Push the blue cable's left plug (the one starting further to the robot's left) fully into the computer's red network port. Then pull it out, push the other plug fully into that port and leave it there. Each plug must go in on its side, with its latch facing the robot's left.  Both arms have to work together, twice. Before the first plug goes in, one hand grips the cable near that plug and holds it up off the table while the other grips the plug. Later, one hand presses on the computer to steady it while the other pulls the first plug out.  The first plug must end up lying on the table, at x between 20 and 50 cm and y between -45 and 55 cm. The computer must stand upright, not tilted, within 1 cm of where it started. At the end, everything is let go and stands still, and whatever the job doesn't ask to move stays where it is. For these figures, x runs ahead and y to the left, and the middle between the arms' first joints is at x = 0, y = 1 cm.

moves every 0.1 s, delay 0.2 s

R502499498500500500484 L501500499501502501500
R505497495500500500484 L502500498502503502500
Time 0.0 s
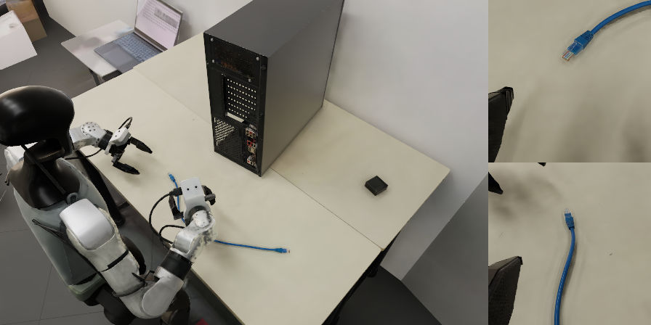C549 R462701397464534587593504537082e454687319 L425712433585549478473504404082e353687412

R508495492500500500470 L505500497504507504500
R510493491501500500478 L507499496505510506500
R509493492501500500473 L510499493507514508492
R508493493501500500483 L509501492508516509492
R506494495501500500491 L510501491509517510491
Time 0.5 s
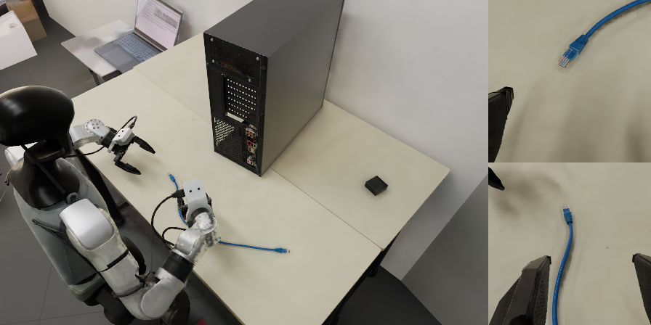C549 R465700394464535587593504537040e455686318 L428711431579554472462508408079e356686416

R503495498 L509502491509518511495
R502497499 L509502491509517511493
R501497499 L508503492509517511495
R501497499 L509502493509517511493
R501497500 L509502494509517511495
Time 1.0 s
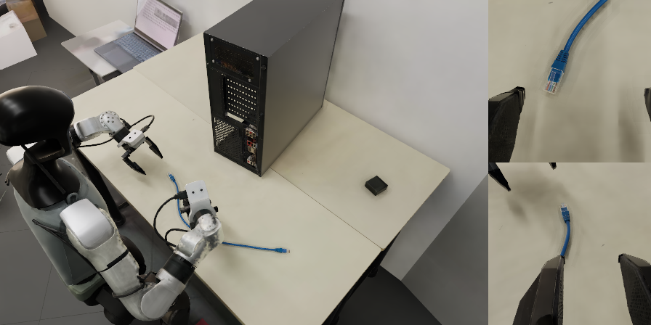C549 R466699393464535587593504537031e455685317 L434711427562568461438513423066e365682424

R501497500 L509502494509516511493
R501497500 L509503493509517511495
R501497500 L510502494510517511493
R501497500 L510501494510517511495e529482511
R501498500 L510500494510517510493e529479510
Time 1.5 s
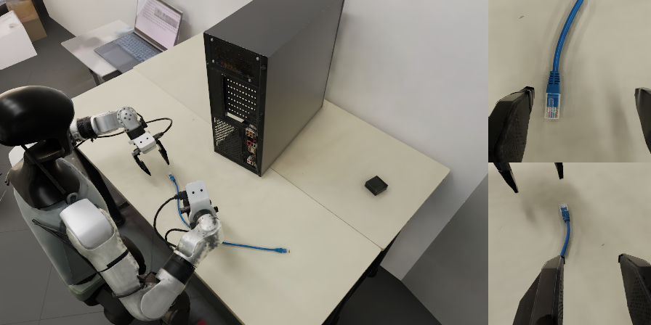C549 R466699393464535587593504537031e455685317 L439710424540581458418511444055e376678430

L509501494509517510495
L505502495505511507500
L505501497505510506495
L506498500506509505495e518483503
L510496498507511505500e521480502
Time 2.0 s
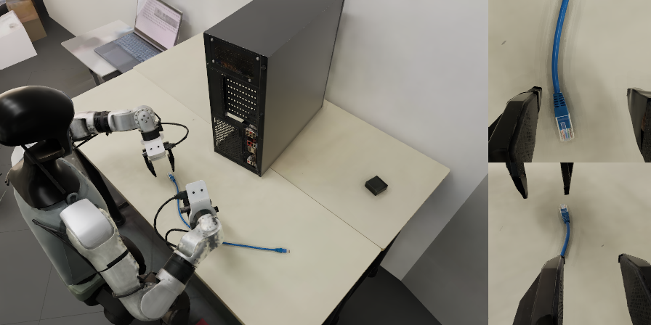C549 R466699393464534587593504537031e455685317 L442711420520590460407505465047e387672433

L505498499504506504500
L505499498503506504500
L507497499504507503500
L508495499505507503500
L506496501505505502500e513483500
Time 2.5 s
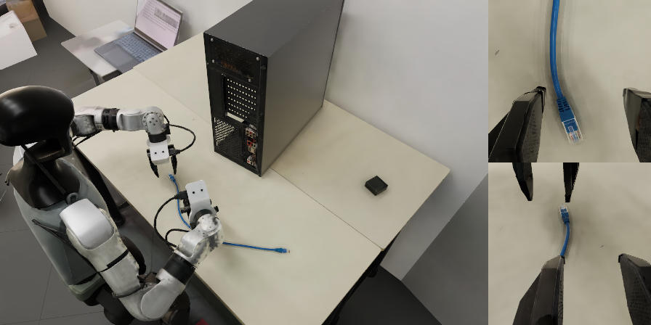C549 R466699393464534587593504537031e455685317 L444711419508593464402500478044e394667433

L506495502504504502500e511481500
L504496501501503501500
L503499500
L504496501
L505495501
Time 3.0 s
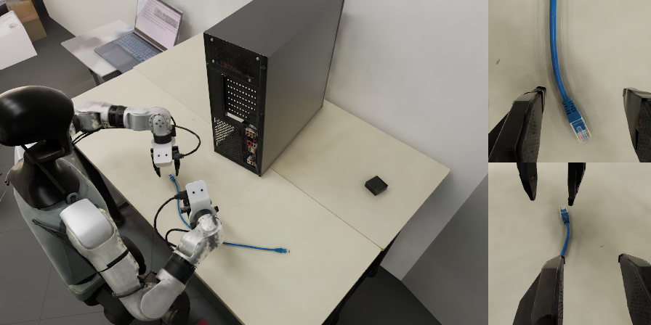C549 R466699393464534587593504537031e455685317 L445711419502595468401497485044e398663432

L505495501
L505495501
L505495501
L504496501
L503497501
L502498501
L502498500
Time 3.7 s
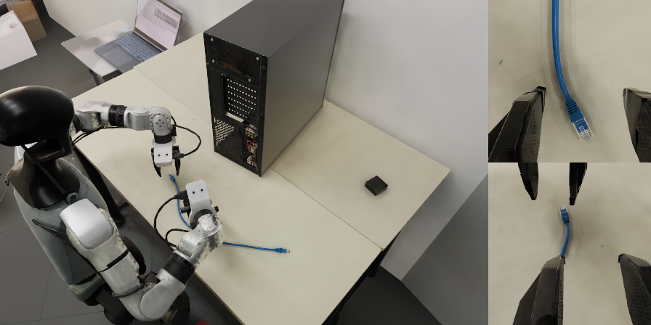C549 R466699393464534587593504537031e455685317 L446710419503595468401498484044e398663432

L501498500
L501498500
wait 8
L500501500
L501502499
L502504498500500500495
L502506497500500500495
L502508497e504496499
